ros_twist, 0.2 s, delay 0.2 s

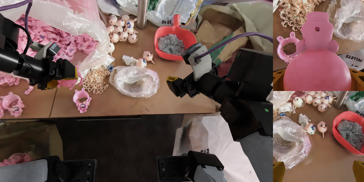R 288 -182 203, 77 37 -52, 54 -81 22, 81. L 283 189 164, 16 -51 -85, 7 -85 53, 62. Camera 56 -17 547, 43 -5 -90, -4 -100 4

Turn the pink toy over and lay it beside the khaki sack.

right_twist: {linear: {x: 0.004, y: 0.040, z: -0.052}, angular: {x: -0.04, y: -0.31, z: 0.32}}
right_gripper: {position: 0.081}
left_twist: {linear: {x: 0.024, y: -0.115, z: 0.032}, angular: {x: -0.32, y: 0.28, z: 0.01}}
left_gripper: {position: 0.056}
